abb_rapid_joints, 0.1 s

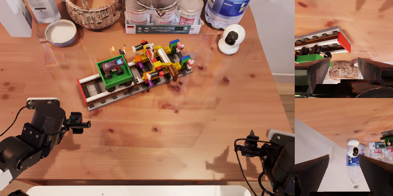R joints -9 22 25 -37 3 0, 212 -334 149, 80 -14 -58, 17 99 0, 50. L joints -31 55 36 -29 -17 -24, 263 211 135, 70 -4 -71, -1 100 -7, 50. Camera 3 -4 784, 45 -2 -90, 2 -100 3
T_ROB_R: MoveAbsJ [-8.9,22.5,25.1,-37.3,3.0,0.4], vmax, fine, tool0;
T_ROB_R: g_MoveTo 49.6;
T_ROB_L: MoveAbsJ [-30.6,54.5,36.1,-28.8,-17.0,-24.4], vmax, fine, tool0;
T_ROB_L: g_MoveTo 49.5;

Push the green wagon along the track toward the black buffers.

T_ROB_R: g_MoveTo 50.5;
T_ROB_L: MoveAbsJ [-27.9,45.3,29.7,-26.5,-13.9,-17.1], vmax, fine, tool0;
T_ROB_L: g_MoveTo 50.0;
